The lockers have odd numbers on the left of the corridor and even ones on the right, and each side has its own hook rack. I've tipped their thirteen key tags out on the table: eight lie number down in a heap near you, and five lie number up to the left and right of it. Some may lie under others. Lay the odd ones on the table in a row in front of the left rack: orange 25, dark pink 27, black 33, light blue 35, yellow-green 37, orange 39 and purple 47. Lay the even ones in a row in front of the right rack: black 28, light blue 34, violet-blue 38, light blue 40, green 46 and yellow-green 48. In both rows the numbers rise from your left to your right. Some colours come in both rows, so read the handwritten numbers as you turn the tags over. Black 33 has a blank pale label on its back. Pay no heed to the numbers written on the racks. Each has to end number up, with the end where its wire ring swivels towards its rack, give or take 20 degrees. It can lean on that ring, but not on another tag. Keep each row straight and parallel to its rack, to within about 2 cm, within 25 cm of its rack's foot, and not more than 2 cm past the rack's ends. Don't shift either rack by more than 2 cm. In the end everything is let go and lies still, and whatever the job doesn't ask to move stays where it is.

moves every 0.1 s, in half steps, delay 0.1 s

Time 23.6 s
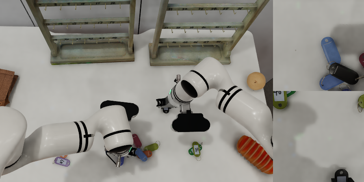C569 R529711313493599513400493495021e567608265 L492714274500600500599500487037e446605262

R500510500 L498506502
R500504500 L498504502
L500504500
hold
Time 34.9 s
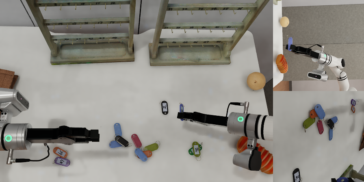C569 R535683297427563528434425497020e605617224 L480642274600505502505400501036e396619224

R536542538504500458500 L481492492
R532538538504498458500 L481490492502500502500
R530534535502496460500 L483492494e481484492
R528532535502498460500 L483492494500500504500
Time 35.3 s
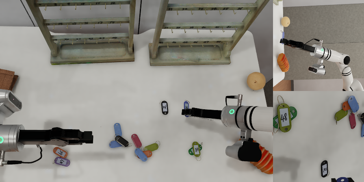C569 R542693303447580528416446497020e605611233 L477641273600506501506400500036e394617223

R525530533502496458500 L485496494
R521528530502494458500 L486496497
R517526528500494460500 L486496497500498502500
R514528524498496462500 L486496497
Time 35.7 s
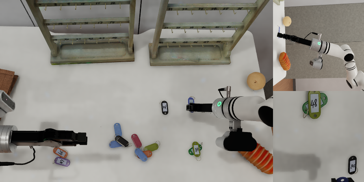C569 R548700309473592528404472497020e600607245 L474640272600508501508400500036e391614222

R512528519496496461500 L486496497500500502500
R508528515496496459500 L488496497500500504500
R501532510499496476500 L492498499
R493536505499496494500
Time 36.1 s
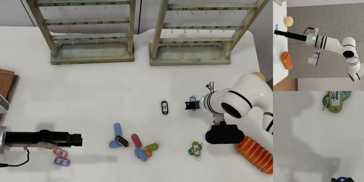C569 R551706312497597525400498495020e589608255 L472639271600510501510400500036e389613221

R502538500e485530492
R502534500e485530490
R500526498
R500518498
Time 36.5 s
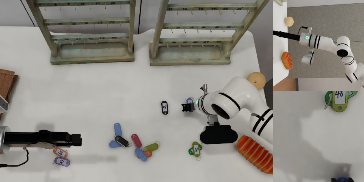C569 R550713312498597524400500494020e585612255 L472639271599510501510401500036e389612220

R500510500
R502508500
R502504500500500500514
R502502500500500500510
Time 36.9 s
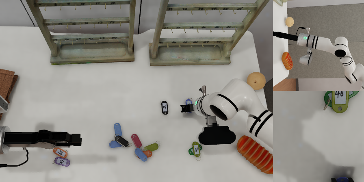C569 R550715312498597524400499494022e584614255 L471639271599510502510401500036e389612220

R502502500500500500507
R502500500
R504494500
R504490500
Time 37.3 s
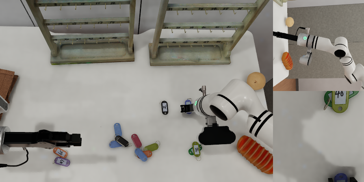C569 R550715312498597524400499494030e584613255 L471639271599510502510401500036e389612220

R502470496496502498500
R503452494494502499500
R502440482490500499506
R510442463484500498506
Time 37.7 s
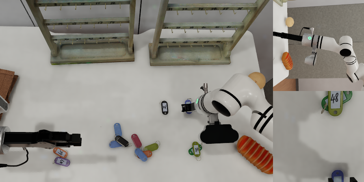C569 R550709310499598520400500495031e585610256 L471639271599510502510401500036e389612220

R507442454482500498500
R507460475488498499500
R506478466488498499500
R509488451486500499500
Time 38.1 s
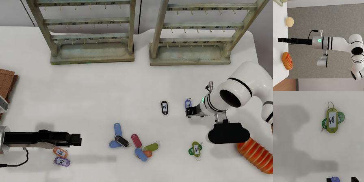C569 R551700302499600510400500494036e588605258 L471639271599510502510401500036e389612220

R507490448488500499500
R508492459490502499500
R505494468492502499500
R504502476490500499500
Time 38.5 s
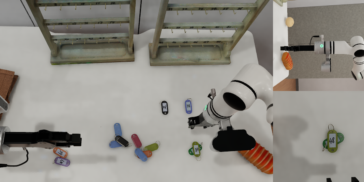C569 R552698293500600501400500494036e590604257 L471639271599510502510401500036e389612220

R504508482490500499500
R501510486492500499500e490514499
R499508486492500501500e492514499
R499510486492500501500
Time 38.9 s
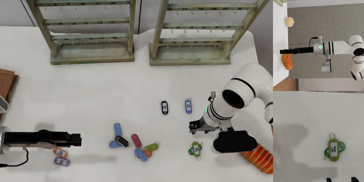C569 R553700289501600495400500493036e589605257 L471639271599510502510401500036e389612220

R501508486492500499500
R499508486492500499500
R501504492
hold
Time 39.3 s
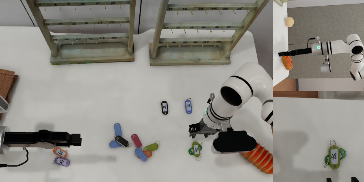C569 R553701287501600490400500493036e588606257 L471639271599510502510401500036e389612220

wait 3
R500504496
R499506490
R499508486
R499508486
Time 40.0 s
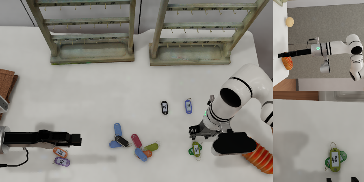C569 R553702285501599490400500493036e588607257 L471639271599510502510401500036e389612220

R501508488
R501508488
R503506492
R503506490
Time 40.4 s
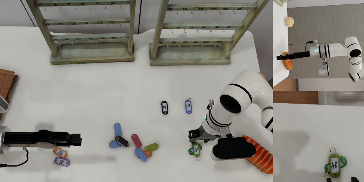C569 R553704282501599489400500493036e589608256 L471639271599510502510401500036e389612220

R503508490
R501508486
R501508488
R501508488
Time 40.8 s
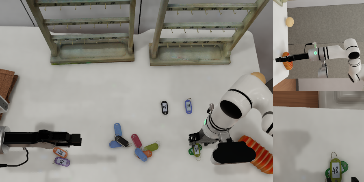C569 R553705280501599489400500493036e590608254 L471639271599510502510401500036e389612220

R503508488
R501506490
R501508492
R501510492
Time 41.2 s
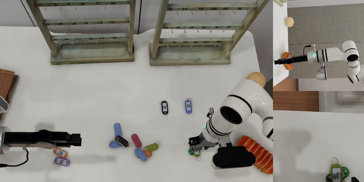C569 R553706278501599490400500493036e591609253 L471639271599510502510401500036e389612220

R501512490
R499512490
R499512492
R499514492
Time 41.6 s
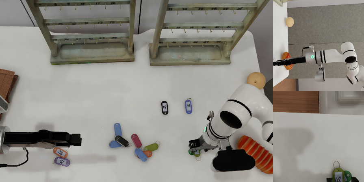C569 R554708276501599490400500493036e591610252 L471639271599510502510401500036e389612220

R499510494
R498510496
R498512498
R498516498
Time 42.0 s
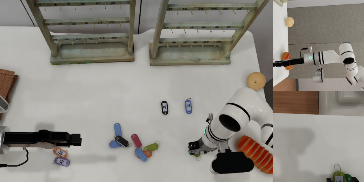C569 R554710275501599490400500493036e591611251 L471639271599510502510401500036e389612220

R500514498
R500514498
R500514498
R498512498
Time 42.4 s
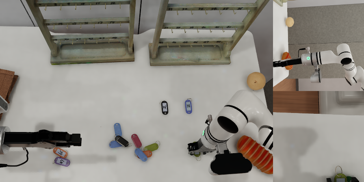C569 R554713275501599490400500493036e591613251 L471639271599510502510401500036e389612220

R498506500
R498504500
R500504500
R500504500
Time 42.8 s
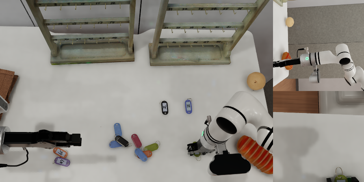C569 R554714275501599490400500493036e590613251 L471639271599510502510401500036e389612220

R500504500
R498504500
R498504498
R500504498
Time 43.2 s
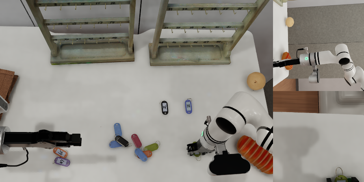C569 R554715275501599490400500493036e590614250 L471639271599510502510401500036e389612220

R500504500
R498504500
R500506500
R500500500
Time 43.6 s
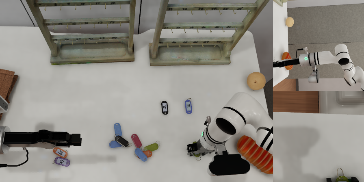C569 R554715275501599490400500493036e590614250 L471639271599510502510401500036e389612220

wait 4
R500500502
R500500502500502500495
R500500502500502500495
R502502500500500500491
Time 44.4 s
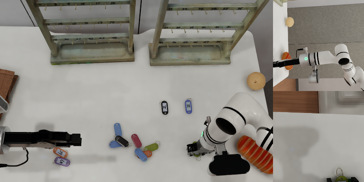C569 R554715275501599490400500494034e590614250 L471639271599510502510401500036e389612220

R502502500500500500491
R502502500500500500491
R502502500500500500491
R500498500500500500491
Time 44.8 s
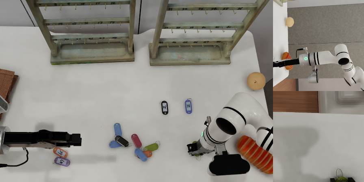C569 R554715275500599490400500494023e590614250 L471639271599510502510401500036e389612220

R500494500500500500492
R500478500500500500493
R502462502500500500495
R500442504500500500495
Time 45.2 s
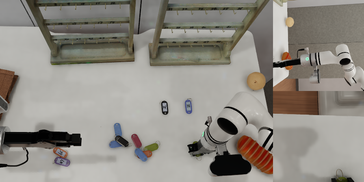C569 R554713274500599489400500494020e591613250 L471639271599510502510401500036e389612220

R502430504500500498506
R502454504
R502484504
hold
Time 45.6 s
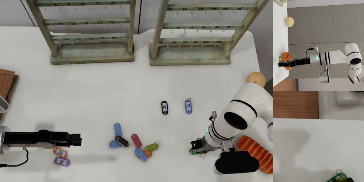C569 R554703275501599490400500494020e593608252 L471639271599510502510401500036e389612220

hold
R507490511502484502500
R512480521502470502500
R519482532504466502500
R519488534504464504500
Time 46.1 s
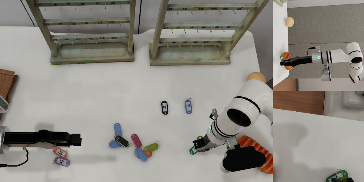C569 R555701277501600490402499479020e594606252 L471639271599510502510401500036e389612220

R521492534504464502500
R519494534506464503500
R519496532504464502500
R521496530504464502500
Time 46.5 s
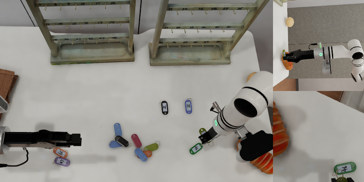C569 R559700284501600493412498452020e594603253 L471639271599510502510401500036e389612220

R519496530504464502500
R517498528504464500500
R517500528504462500500
R515500530504462500500
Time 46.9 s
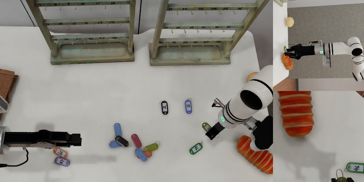C569 R563700289501600496429498430020e595601254 L471639271599510502510401500036e389612220

R517500528504464500500
R515498528504464500500
R517498526502464500500
R515500526502462500500
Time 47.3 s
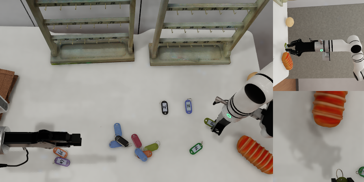C569 R566700294502600499452500412020e594600255 L471639271599510502510401500036e389612220

R513500526504464500500
R512500523504464500500
R514500524504462498500
R514502524502464498500
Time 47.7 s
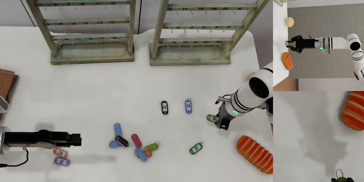C569 R569700299502600501478502402020e594599256 L471639271599510502510401500036e389612220

R514502522502464498500e496508500
R510502521504462498500e496508500
R510504517502462498500
R512504519502464498500
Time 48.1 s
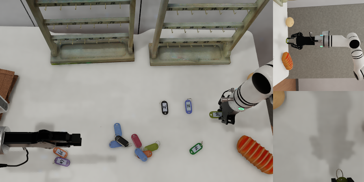C569 R572700303503600504507504400020e593600256 L471639271599510502510401500036e389612220

R510502519502464498500
R506502519502462498500
R508504519502462498500
R506504519504464498500
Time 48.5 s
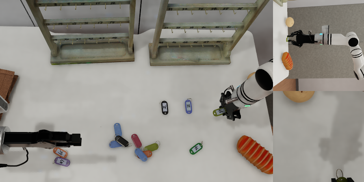C569 R575701307503600506535505406020e593600256 L471639271599510502510401500036e389612220

R508504517504464496500
R510504515502462496500
R512504515502462496500
R506504517502464496500
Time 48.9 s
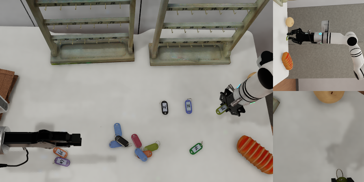C569 R577701311503599510560506420020e592600257 L471639271599510502510401500036e389612220

R505504515502464496500
R505504515502462496500
R506504515502462496500
R506504515502464496500
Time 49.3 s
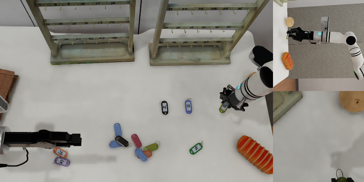C569 R579702314503599512580505440020e592600257 L471639271599510502510401500036e389612220

R506506515503464494500
R505506513503462494500
R505506513503462494500
R505506513503464494500
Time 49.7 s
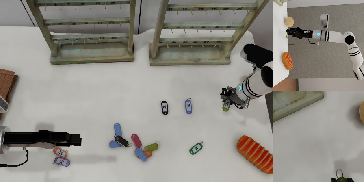C569 R580703316504599515594502465020e591600257 L471639271599510502510401500036e389612220

R505508511503464494500
R503508510503462494500
R503512506501464494500
R504514504501464494500e496516496
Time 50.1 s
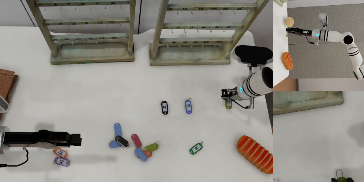C569 R582704319504598518600498492020e591601257 L471639271599510502510401500036e389612220

R500526502500480496500e490524495
R498538498
R496542496
R496536498
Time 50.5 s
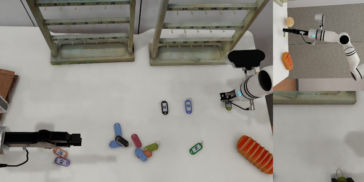C569 R582709319504598518600495504020e589605257 L471639271599510502510401500036e389612220

R496528498
R496520500
R496512500
R494506501
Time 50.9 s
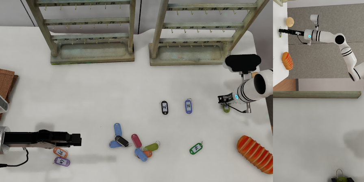C569 R582714319504598518600495504020e586608257 L471639271599510502510401500036e389612220

R496504502502500502514
R498502502500498500510
R498500500500498500507
hold
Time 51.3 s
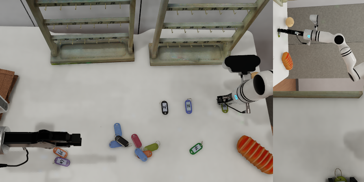C569 R582715319504598519600495504030e586609257 L471639271599510502510401500036e389612220

R498494500
R502488500
R502472500
R502458498
